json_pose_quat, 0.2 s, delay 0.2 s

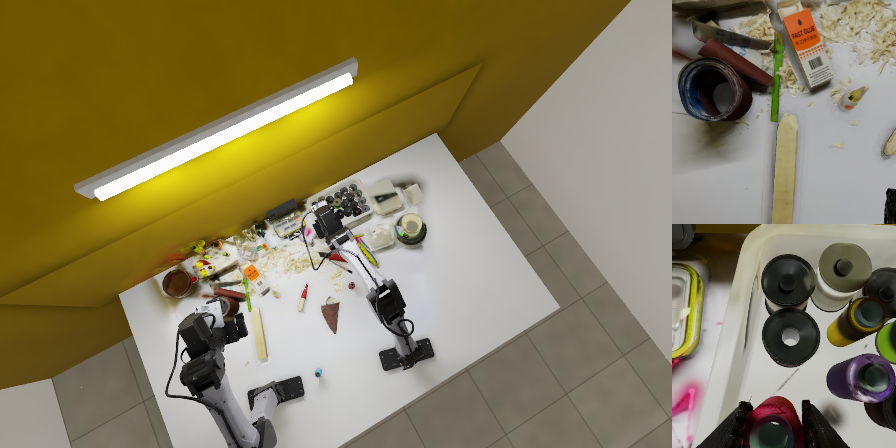R 567 -79 87, 57 12 -81, 23 -97 2, 23. L 277 288 297, 44 -4 -90, 0 -100 4, 94. Camera 205 -34 1314, 26 -7 -96, -27 -96 0
{"right": {"position": [0.567, -0.079, 0.087], "rotation": [0.025, -0.945, -0.114, -0.307], "gripper": 0.023}, "left": {"position": [0.277, 0.288, 0.297], "rotation": [0.020, 0.974, 0.003, 0.224], "gripper": 0.094}}

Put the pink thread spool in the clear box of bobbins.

{"right": {"position": [0.576, -0.078, 0.066], "rotation": [0.035, -0.943, -0.116, -0.310], "gripper": 0.010}}
